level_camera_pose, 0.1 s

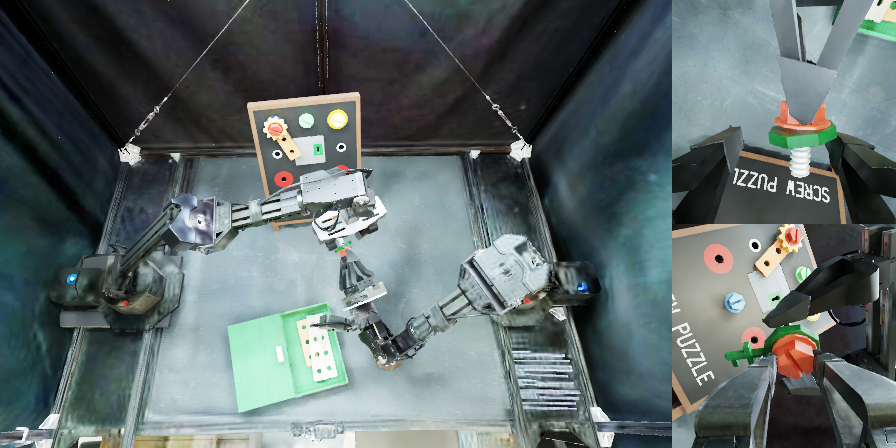R 25 780 309, -41 -24 88, 35 -93 -9, 23. L 22 781 342, -9 100 3, -89 -7 -46, 57. Camera 962, 0 90 44, 100 0 0
R506695327459476588535407491023 L506695336491600503411493454057

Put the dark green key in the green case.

R506694329461476589535407491000 L506695333486599502412488455058
